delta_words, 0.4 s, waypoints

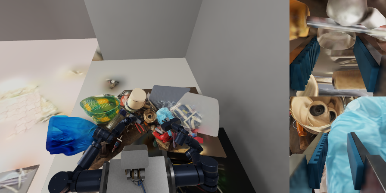R 183 1022 504, -33 70 63, 89 0 46, 19. L -44 1229 649, 40 76 51, -79 0 62, 33. Camera 1249, 0 79 62, 100 0 0

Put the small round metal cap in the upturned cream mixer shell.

R left 2 down 2 tipaway 0 close 1 L tipaway 0 close 11
